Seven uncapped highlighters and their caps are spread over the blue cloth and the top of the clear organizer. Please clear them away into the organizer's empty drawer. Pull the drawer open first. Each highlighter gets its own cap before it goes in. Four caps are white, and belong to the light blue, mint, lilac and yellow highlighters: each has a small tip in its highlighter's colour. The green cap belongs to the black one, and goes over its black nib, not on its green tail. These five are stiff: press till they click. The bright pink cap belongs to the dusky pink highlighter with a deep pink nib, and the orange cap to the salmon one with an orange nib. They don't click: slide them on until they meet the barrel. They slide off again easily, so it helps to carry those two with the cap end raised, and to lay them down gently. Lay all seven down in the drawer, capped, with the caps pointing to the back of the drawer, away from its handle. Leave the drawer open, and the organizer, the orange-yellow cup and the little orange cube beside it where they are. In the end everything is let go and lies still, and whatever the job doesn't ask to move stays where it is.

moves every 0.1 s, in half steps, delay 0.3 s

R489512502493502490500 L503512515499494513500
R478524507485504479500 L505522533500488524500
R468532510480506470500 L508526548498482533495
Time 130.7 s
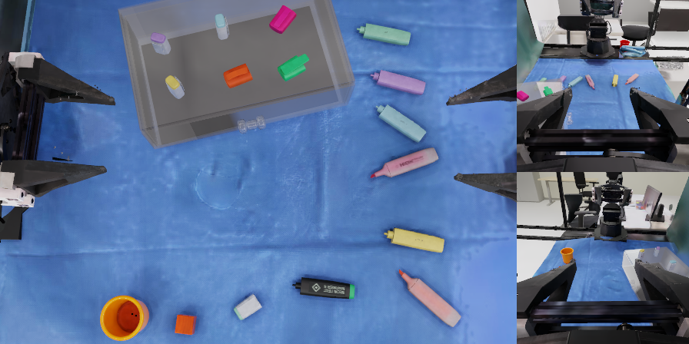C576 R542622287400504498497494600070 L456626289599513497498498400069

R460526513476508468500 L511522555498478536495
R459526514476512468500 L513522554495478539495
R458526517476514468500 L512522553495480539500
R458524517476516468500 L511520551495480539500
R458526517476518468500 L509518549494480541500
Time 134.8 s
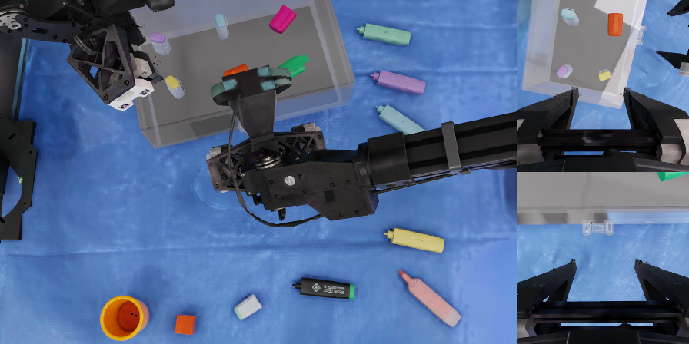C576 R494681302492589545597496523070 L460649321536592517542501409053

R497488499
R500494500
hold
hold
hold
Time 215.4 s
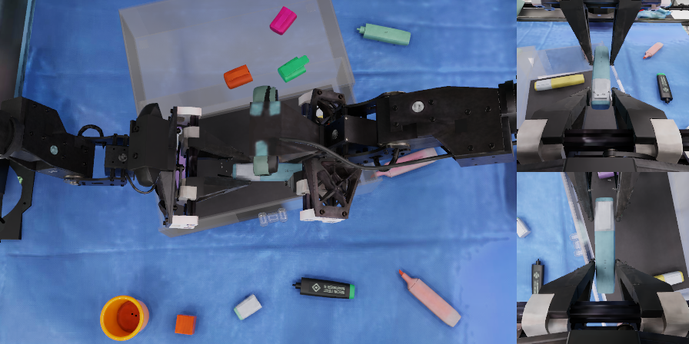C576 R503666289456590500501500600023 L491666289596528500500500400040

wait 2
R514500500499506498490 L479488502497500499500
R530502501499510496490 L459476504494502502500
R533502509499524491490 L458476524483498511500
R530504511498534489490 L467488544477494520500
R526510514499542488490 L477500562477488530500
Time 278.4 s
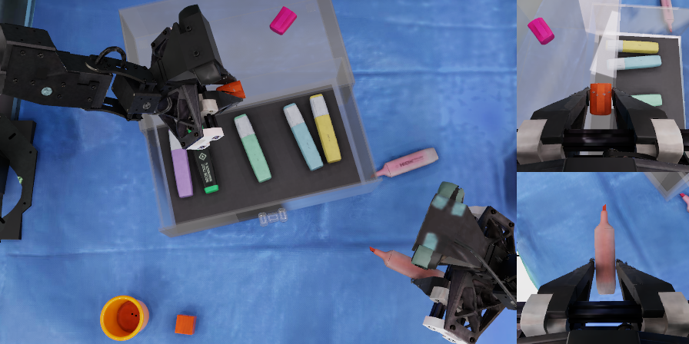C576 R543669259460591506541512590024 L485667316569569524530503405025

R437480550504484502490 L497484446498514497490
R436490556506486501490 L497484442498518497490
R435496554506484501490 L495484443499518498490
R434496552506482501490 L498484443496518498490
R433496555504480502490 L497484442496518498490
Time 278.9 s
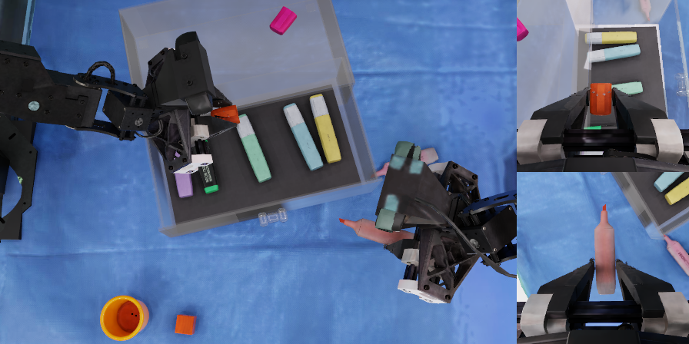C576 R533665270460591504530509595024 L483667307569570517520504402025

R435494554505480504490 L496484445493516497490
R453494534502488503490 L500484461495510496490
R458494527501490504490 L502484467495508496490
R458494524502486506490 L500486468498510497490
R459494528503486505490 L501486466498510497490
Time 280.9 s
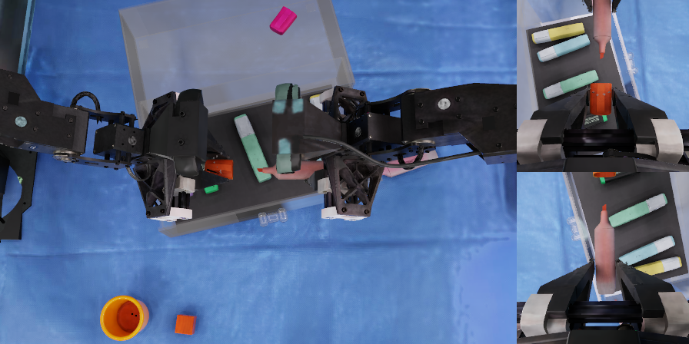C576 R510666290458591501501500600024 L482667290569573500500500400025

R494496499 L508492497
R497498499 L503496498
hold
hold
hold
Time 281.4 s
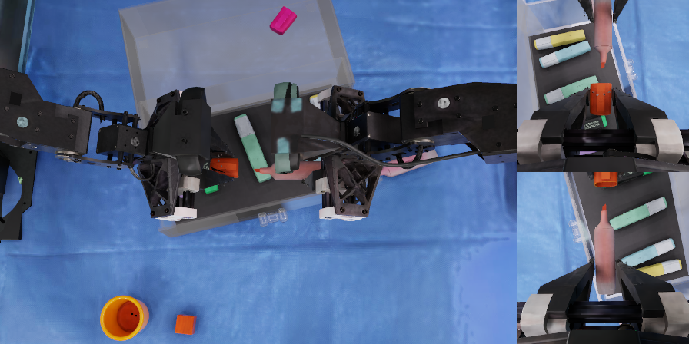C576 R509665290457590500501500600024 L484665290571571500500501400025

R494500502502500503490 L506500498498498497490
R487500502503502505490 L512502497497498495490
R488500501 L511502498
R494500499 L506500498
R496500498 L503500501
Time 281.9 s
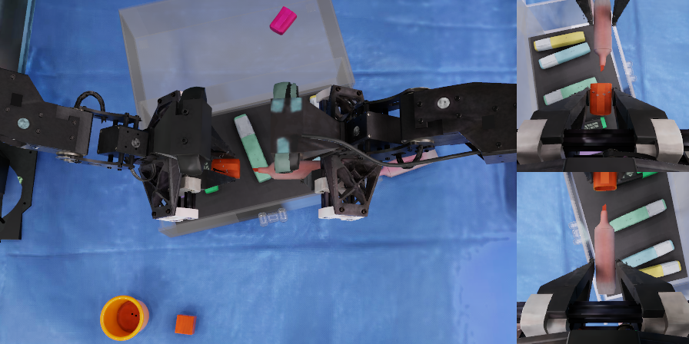C576 R508665290455589501501499600024 L485665290572570500501500400025

R495502496 L506500501
R492500496 L507500500
R492502496 L508500502
R488500496 L510500500
R485500496 L513500501
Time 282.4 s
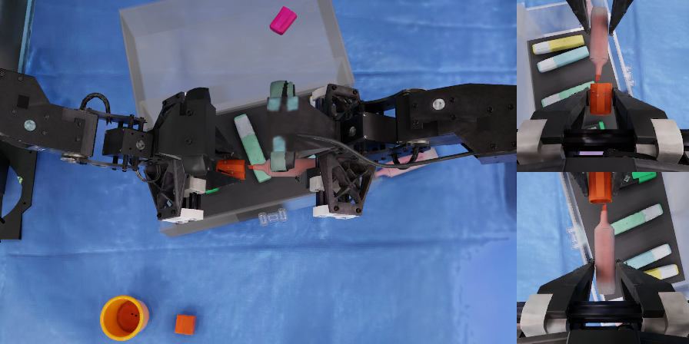C576 R507665291454589502502499600024 L487665289572569500501499400025

R486500497 L516500501
R486498500 L516500501
R487498499 L513498501
R487498499501500502490 L510496500501500497490
R493498500 L507496500
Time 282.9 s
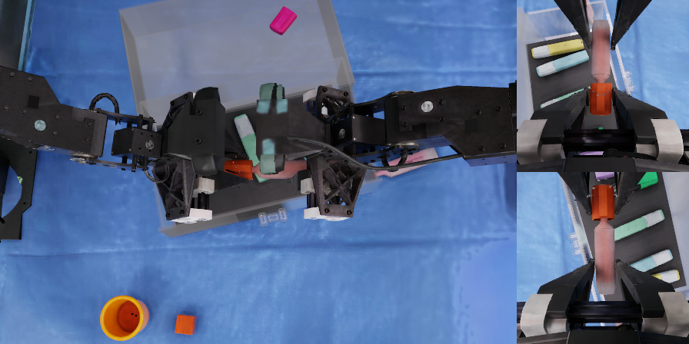C576 R504665290454589502501499600024 L490665289572569500501499400025

R492494498 L506494501
R493492500 L506492501
R493494497 L506492501
R493492500 L506492501
R493492500 L506492501
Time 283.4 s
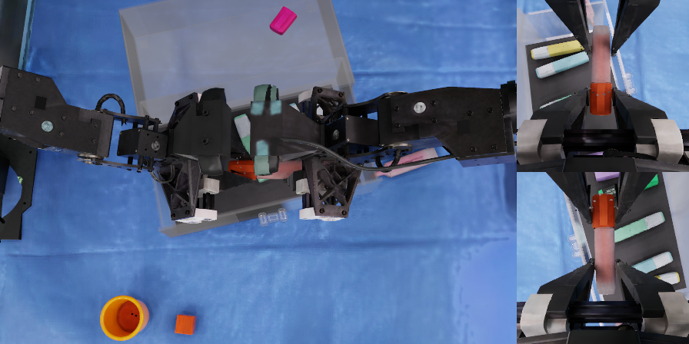C576 R503666290455589502501498600024 L490665289572570500501499400025

R494494499 L506492501
R494494499 L506492501
R494494499 L506492501
R494494499 L506492501
R494494499 L506492501
R494494499 L506492501
R494494499 L506492501
R493492500 L506492501
R494494499 L506492501
R494494499 L506492501
R496498501 L504496499
R498500501500498500490 L503498501500500500490
L502500499500500500524
L503498501499500498524
L503496501500500500520
hold
L496504501
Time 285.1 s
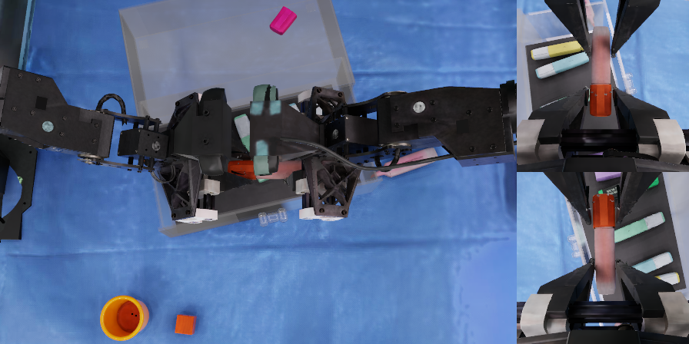C576 R503666290454589502501498600024 L491665289573569500501499400044

L494506502
L496504501
L474496501500500500500
L452486501
L445478518499494498500
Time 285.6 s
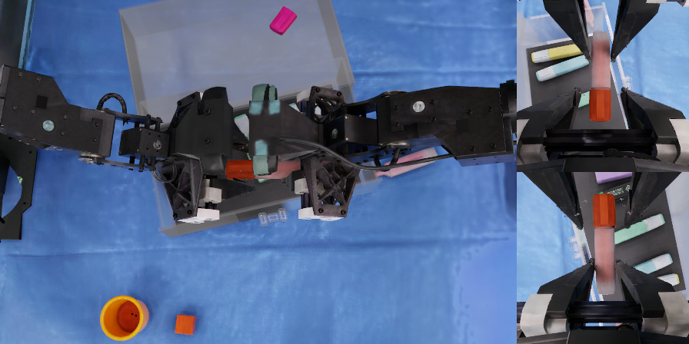C576 R503666290454589502500499600024 L491665289572569500501499400047

L450476537497486499500
R515500497501500512490 L470484562497476502500
R530500499501500523490 L488490581496470505500
R522498500502512521490 L499494590498468508500
R504496499500522514490 L508486589499466506500
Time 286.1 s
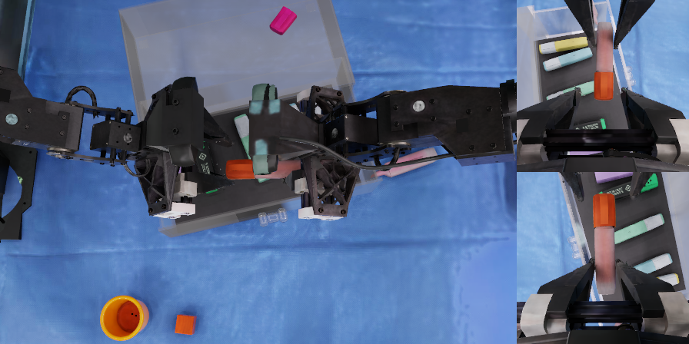C576 R503666290453588502500498600024 L484660293573568503507497400047

R485500496503530508490 L511488587499466506500
R476502490503530505490 L511488587501466504500
R466506489506530505490 L510490590501466504500
R462502494507532507490 L510490590502468506500
R459500494508534509490 L510488590503468505500
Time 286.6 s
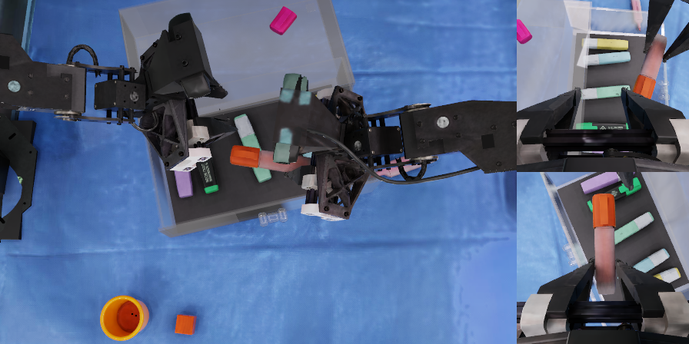C576 R503666292445583512521499598024 L485658311567572519532496405047

R457498493507534510490 L510486590502466503500
R455500494506536505490 L509486591504466502500
R453498496503540501490 L509486591504466502500
R453500496502542499490 L509486591504466502500
R455500494500544500490 L508486589506466501500
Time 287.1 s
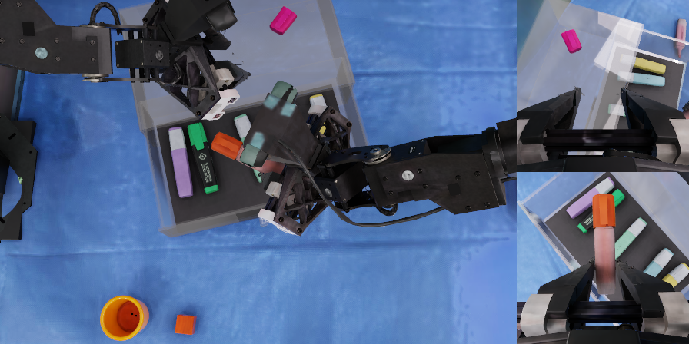C576 R494667292447579530549499587024 L487656328558573535554497416047

R464506493499542498490 L507486592507466500500
R471512493496542498490 L507484592507466500500
R481524494493544497490 L505484589507468500500
R487532492491544497490 L504484584506470498500
R495540493489544495490 L501488558506480498500
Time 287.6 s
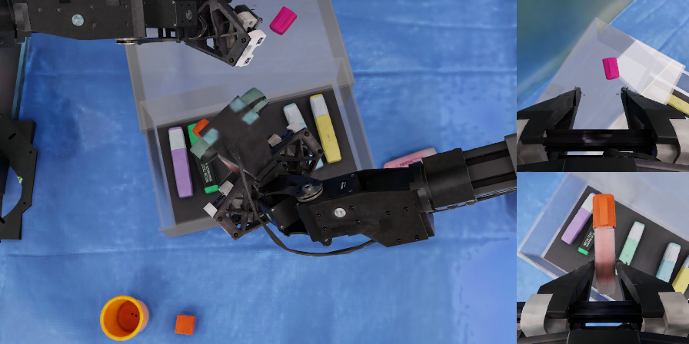C576 R486669292462581545575499566024 L490654345548572550573500432047

R498544494489542495490 L498490533504490499500
R498550501489542495490 L496492515
R498550511491542494490 L496492512
R496544527492530496490 L495494511
R494534538496518498490 L493494512
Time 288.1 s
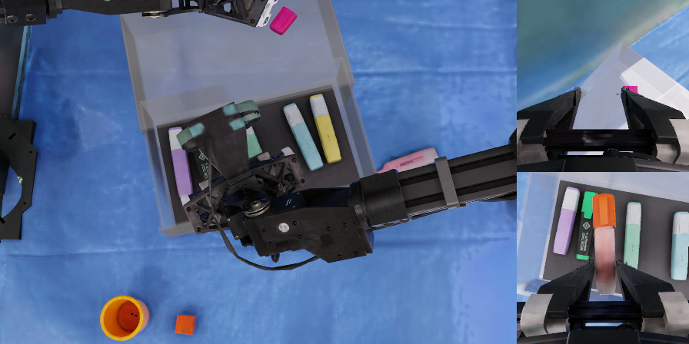C576 R484680291481586548593500537024 L491652355541571557581501441047

R492524542497512499490 L495494511
R493512529498508501490 L497496507
R495508518 L498496504
R496510512498500501490
R496512508
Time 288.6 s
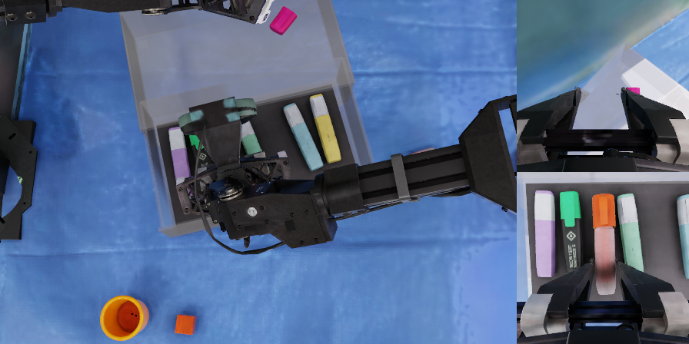C576 R483689297491588546597498523024 L490652356541570558581501442047

R498510511
R501506509
R499500513500500500490
R497500514
R499500520
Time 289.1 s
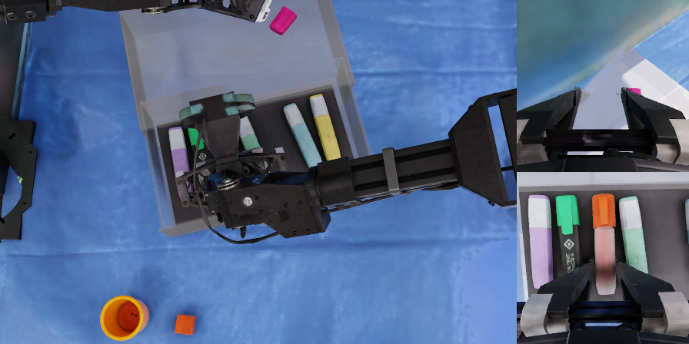C576 R482692299491589544597499523024 L490652356541570558581501442047

R499496516
R500494510
R500494507
R500494507
R501494504501502502514
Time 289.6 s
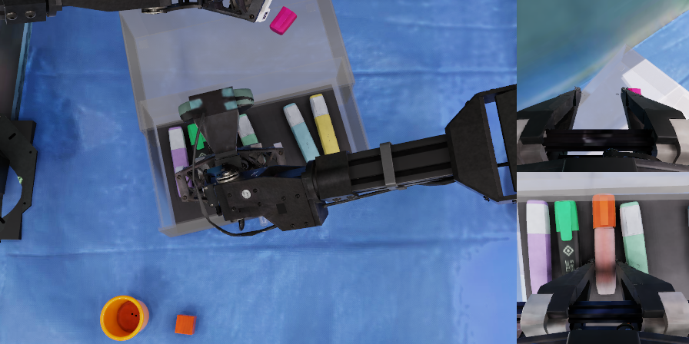C576 R482693301491590544597499523024 L490652356541570558581501442047

R501496504501502502509
R501494504501500502507
R501494504
R501496502
R502496499
R503498498
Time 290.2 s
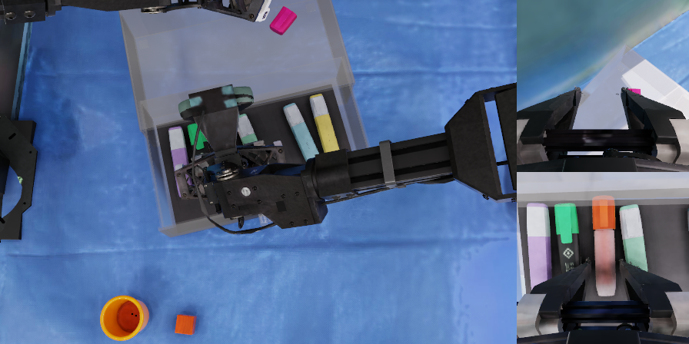C576 R482693301491589544597499523033 L490652356541570558581501442047

R503498498
R501496497
R499492498
R499492498
R499494498
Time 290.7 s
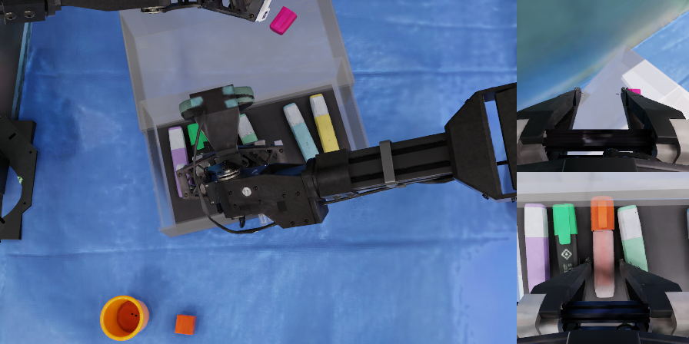C576 R482694302491589544597499523033 L490652356541570558581501442047

R499496498
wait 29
R496490501
R492478498
R487452499
R483430497501498502500
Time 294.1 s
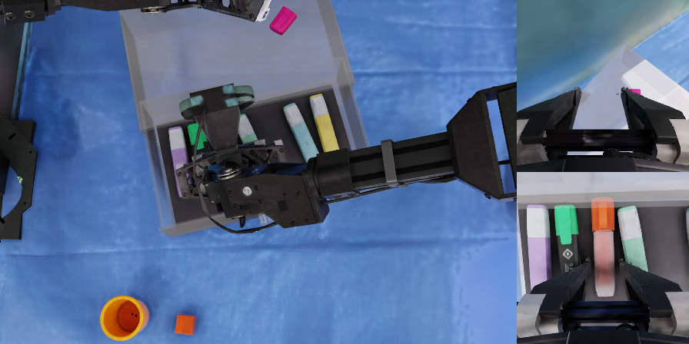C576 R482693302491589544597499522033 L490651356541570558581501442047

R485414493508486509500
R489412491517474515500
R500420486522464519500 L507508495
R510438479525460515500 L513514491
R526458482523458509500 L520526484
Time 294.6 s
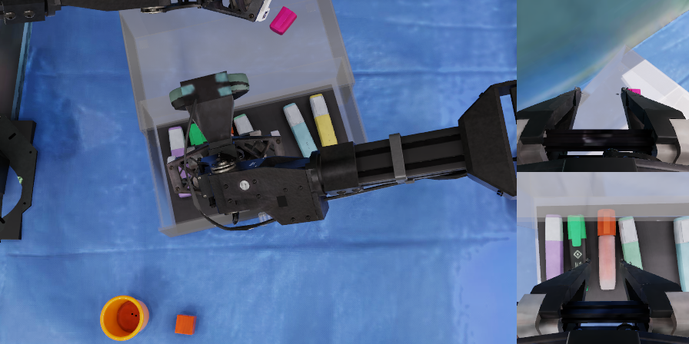C576 R480679303485587548596501527033 L490651356541570558581501442047

R539472490525458505500 L527538479
R554488494524456500500 L532540473
R564500498522456497500 L532538473
R569506494519454496500 L534538472
R573510496520454494500 L534538472
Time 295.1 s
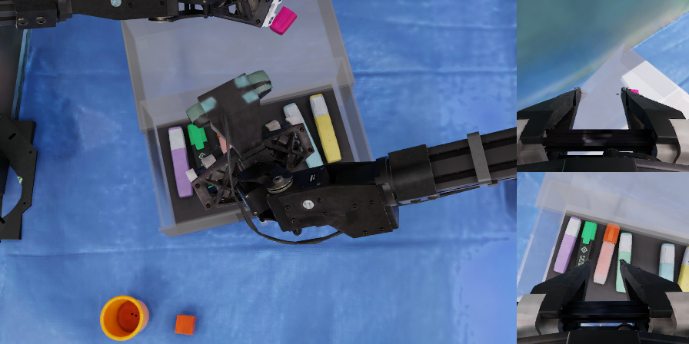C576 R488668301462575554582501557033 L493656354540570559582501443047

R574510495517452493500 L532538473
R577512496517452493500 L531538474
R578514497513454494500 L529536475
R580516501511456495500 L527534476
R583520504510458493500 L519524482
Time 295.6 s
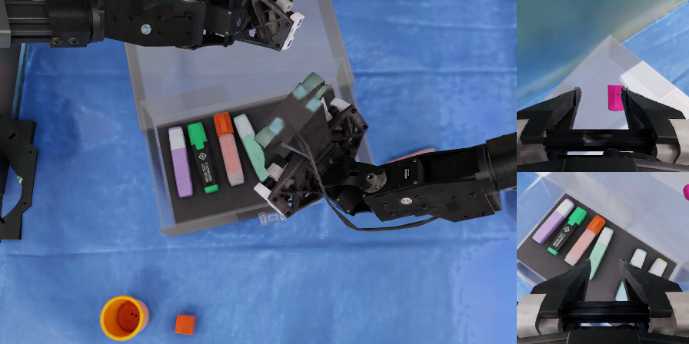C576 R502667301446570548561493579033 L499662351540570559582500443047

R584520506508458494500 L511514488
R584522506508460494500 L507506493
R583522504507462495500 L504506492
R584526503505466494500 L504508492
R583526501505468494500 L504508492
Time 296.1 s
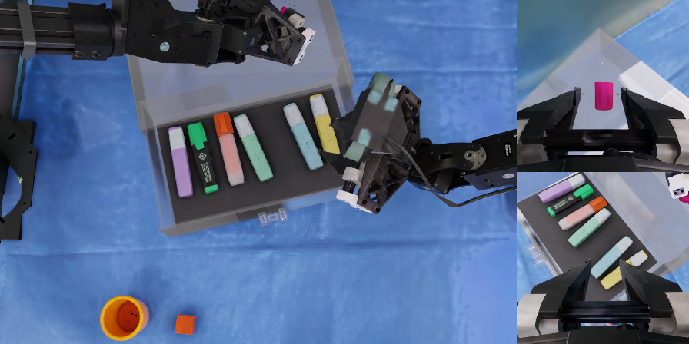C576 R521666301431566531530487594033 L502666349541570559582501443047

R584526503505472494500 L505506494
R584526503504474495500 L504502495
R584530503504476492500
R583536501503478491500
R568550500500478483504
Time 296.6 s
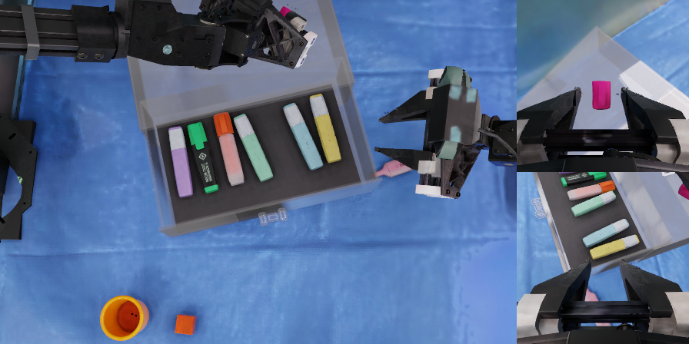C576 R537665302425563519510482598033 L502666348541570559581501442047

R547550497499484477500
R544564497497482468500
R534576496497476461505
R526584499490478456505
R513566498489486466500
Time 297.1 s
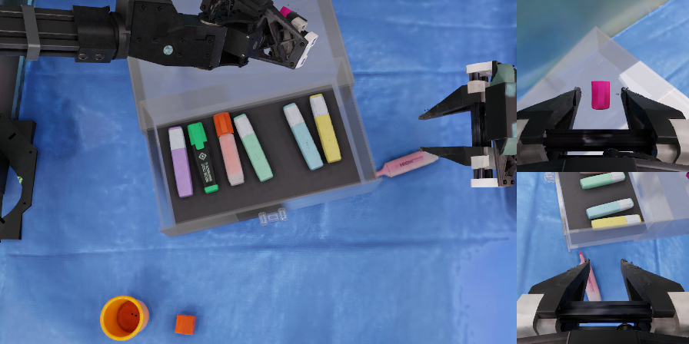C576 R549669302426567509494480598036 L502666348541570559582501442047

R503552498488488472505
R501548497486486473500
R502550499486488473500
R500540500490492478500
R499534498490494482500
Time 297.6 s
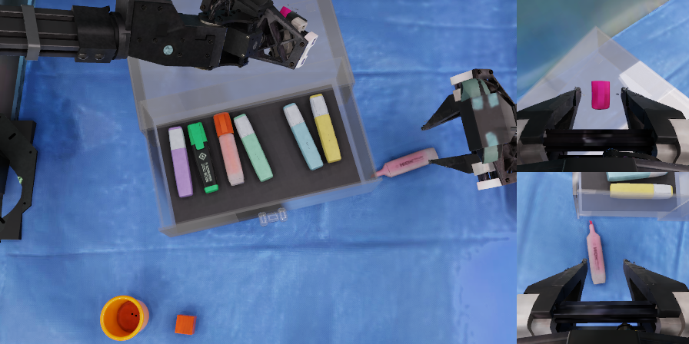C576 R554681302442581497476487596044 L502666348541570559582501442047

R499532498489494483500
R500532500489494483500
R500532500489494483500
R501532497490494482500
R501532497492494484500
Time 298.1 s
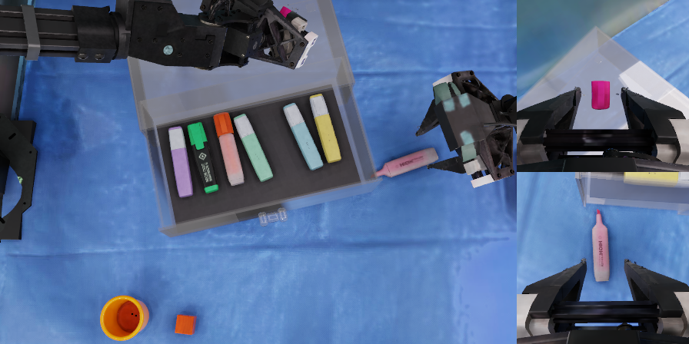C576 R554686302451587490469494595044 L502666348541570559582501442047

R501526497492498488500
R501518497493500493500
R501514497494502495500
R501516497494502495500
R499516498494502495500
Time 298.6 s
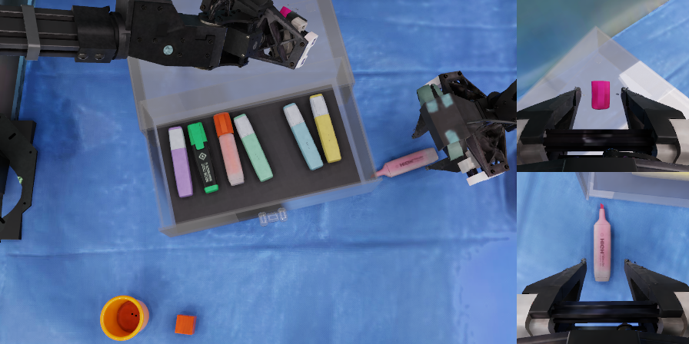C576 R554688302457589486465498594044 L502666348541570559582501442047

R501516497494502495500
R500510500497502495500
R499506498
hold
hold
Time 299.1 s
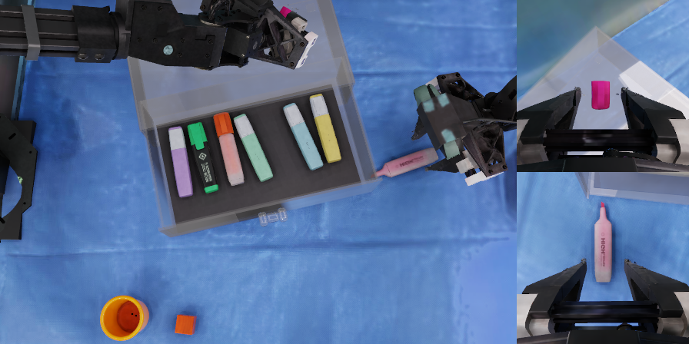C576 R554690302459590484465501594044 L502666348541570559582501442047

hold
hold
hold
R493518493 L499524503
R484534487 L502548506
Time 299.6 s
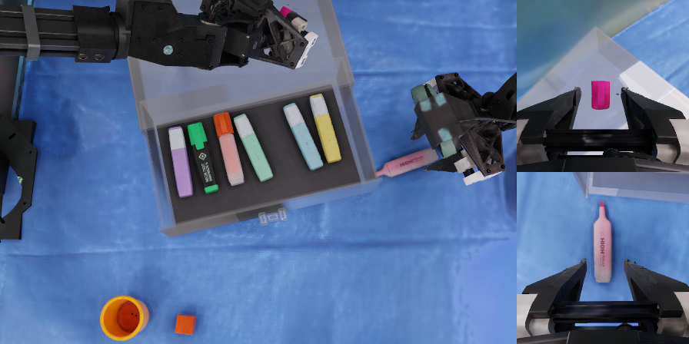C576 R554690302459590484466501594044 L502666348541570559582501442047

R484534487 L500548507
R492526491 L495538506
R498514497 L493520505499498503495
R501506497 L492512506499498503495
L491512504
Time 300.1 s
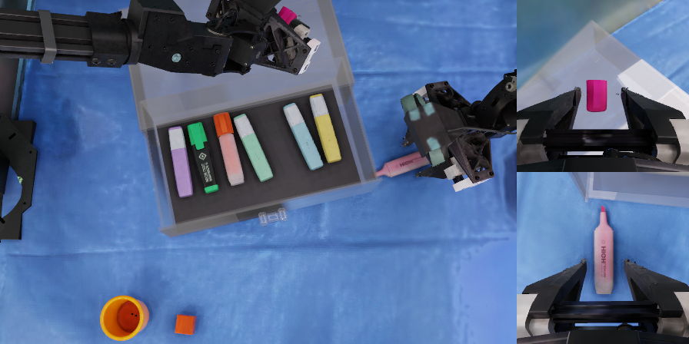C576 R551695300459590484466501594044 L504672348542569559581500442047

R503500498 L491512504
R503502498 L491512504
R503502498 L491512504
R503502498500500500460 L491510504499498503460
R503502498499500498460 L491510504499498503460
R505502497499500498469 L491510504499498503470
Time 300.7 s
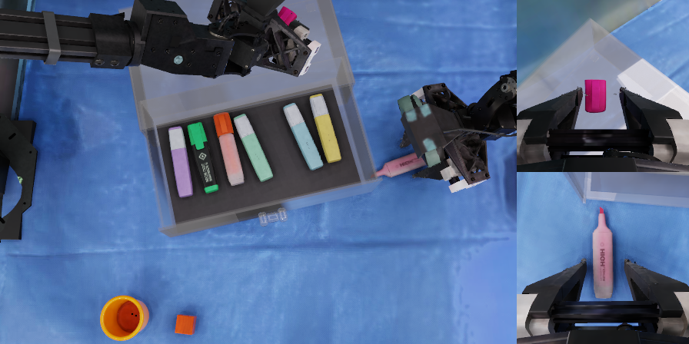C576 R551696301459590484466501594044 L504672348542569559581500441043

R505502497499500498476 L493508505498498501475
R503502498500500500476 L492508503498498501475
R504502495500500500476 L493508505498498501475
R509478499 L495482496499504498490
R513454501498500501490 L497456488498510497490
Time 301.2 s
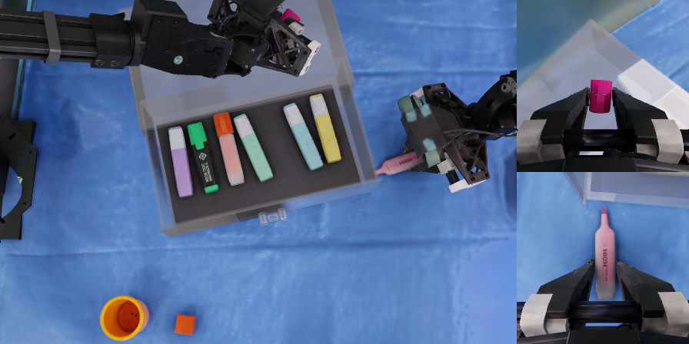C576 R551696301459590484467501594024 L504672348542569559581500442025

R508428504498498508490 L492456474498516497490
R503416508497500514490 L492458464497518495490
R495410511496502519490 L492462457496520498490
R489432512499504516490 L500466464498516497490
R472440509501508526490 L499466452497520495490
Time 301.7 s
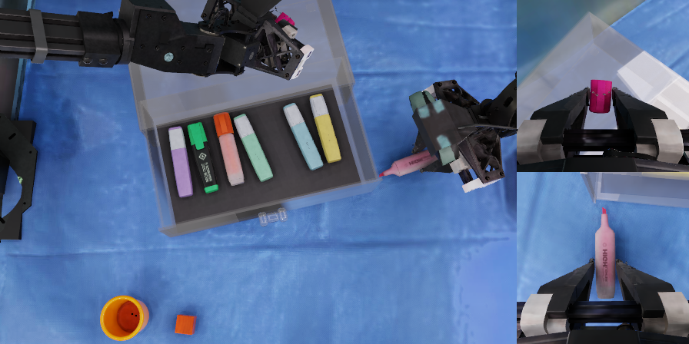C576 R554687299458589482465503594024 L501672345544572554577501436025

R457436505502512538490 L493466437498526497490
R445446501507514542490 L489464423496532498490
R442466496510516539490 L488466419495534496490
R437478490514516531490 L487468421495534493490
R440482490514518524490 L487470421497532492490
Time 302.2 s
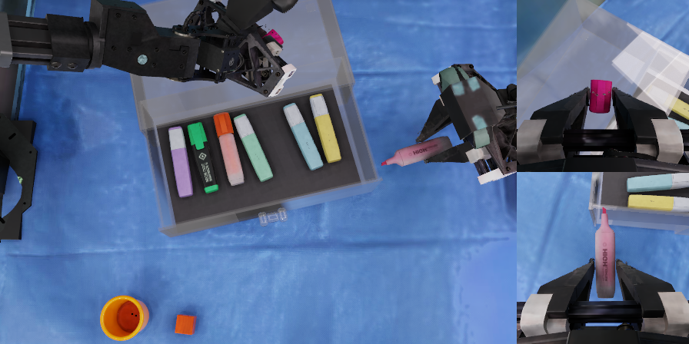C576 R548674299440578484469496595024 L497671336548576545567502426025

R442486489513518513490 L486470420497532492490
R443488491513520505490 L486470420497534492490
R437480492513520501490 L485472421499534491490
R432476493512520497490 L485472421499534491490
R438474498509518496490 L485474418500534490490
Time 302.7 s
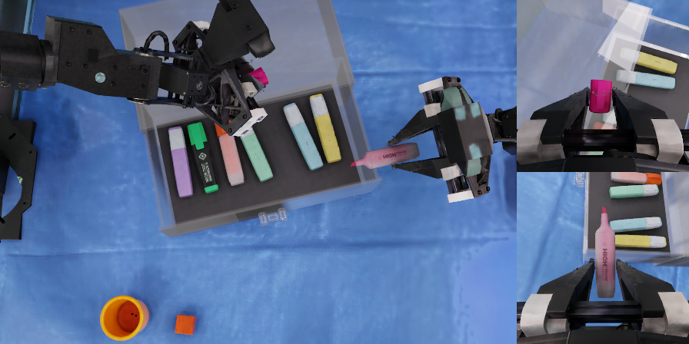C576 R537671296428569499479480596024 L491669320555578530547500412025

R453480496500516490490 L493476444499522491490
R451480492493522486490 L493476444499522488490
R442478486484526480490 L489478437499526488490
R437476482481526476490 L486476427501532487490
R452478487484518484490 L495476443500524490490
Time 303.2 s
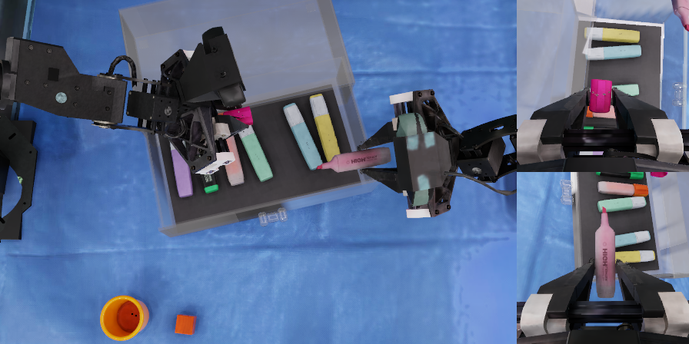C576 R526669294433573513487472595024 L487668308561577518529499404025

R456478489482514488490 L495478450500520490490
R459478489480510489490 L494480453500518490490
R458476492480510489490 L496478452501520487490
R466476499484510494490 L499480460500516490490
R466478504486508497490 L506482469500512490490
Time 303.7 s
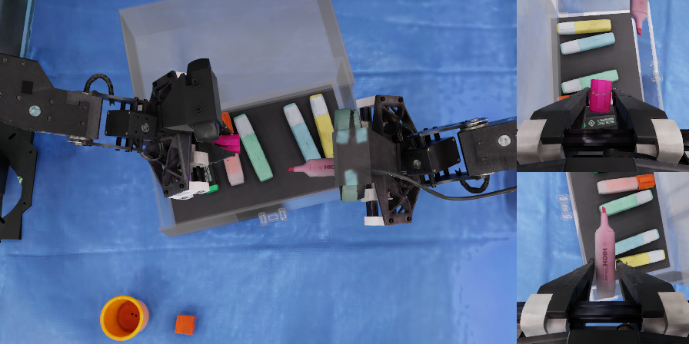C576 R518668291448585511495484599024 L483667298565575508513499401025

R467480505487506499490 L513482477500510490490
R467478508488506501490 L517482479500510490490
R468478510490506500490 L517484479500508493490
R467478508491506501490 L517484479500508493490
R468478507491504501490 L520484479502508492490
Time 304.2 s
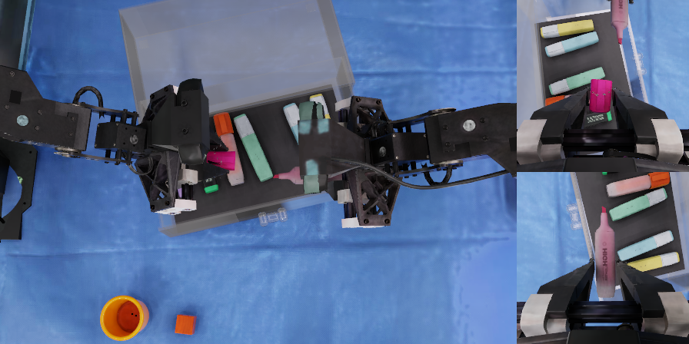C576 R514668289455589504498494600024 L482667293568573503505500400025

R471478508492504503490 L521484481502508492490
R476478511496504505490 L519482485500506493490
R481478511497504507490 L518482488500504493490
R485480510499502506490 L519480489500504493490
R485478510499502506490 L519480489500504493490
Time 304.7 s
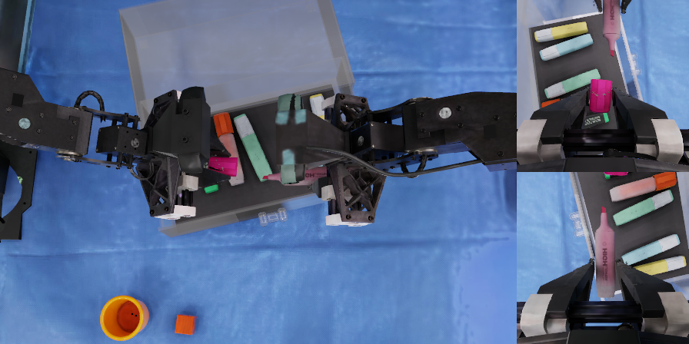C576 R511668288459591501500499600024 L483667291568573501501501400025

R483478511500502507490 L517480489500502493490
R483476511500502507490 L513486491500502493490
R488482508499502506490 L508490494
R492486506 L506494498
R497492502
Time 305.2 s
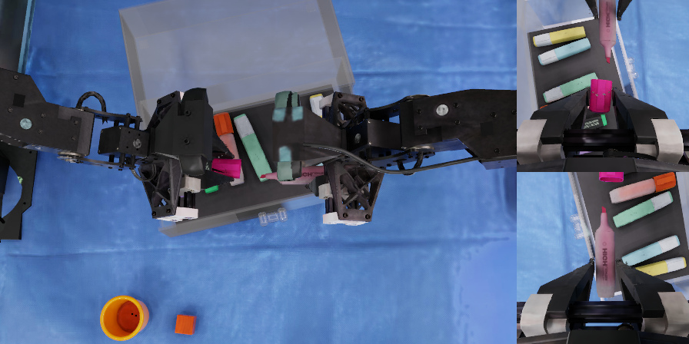C576 R510667289458591500500500600024 L485666290570571501500501400025

R498494501
R500494500
R500494500
R499494498
hold
hold
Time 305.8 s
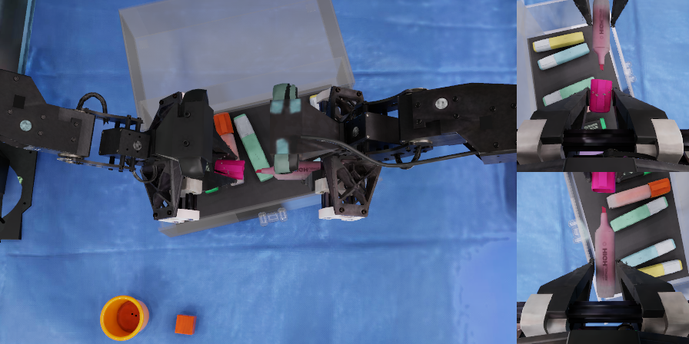C576 R509666290457590500501500600024 L485665289571570500500501400025

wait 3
R496500498500504500490 L502502503500494500490
R491500497500510500490 L507502507500490500490
R491500497500508500490 L508502504
R497504495 L507500503506502501490
R500510493 L506498501
R497512492 L507498500
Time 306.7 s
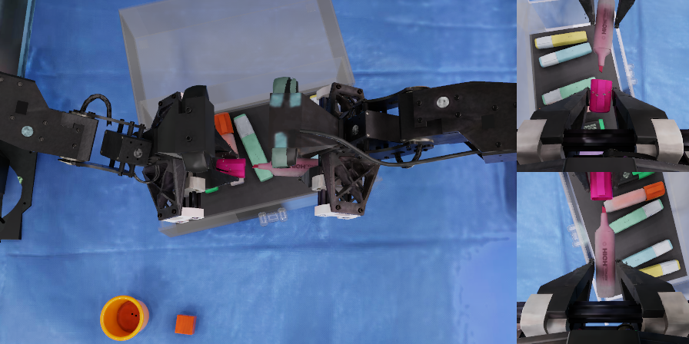C576 R507664291455589502505500600024 L486665290571570503506499400025

R494512492 L507498500
R493514493 L510498500
R492514491 L512498499
R488512493 L516496499
R487514492 L519494499
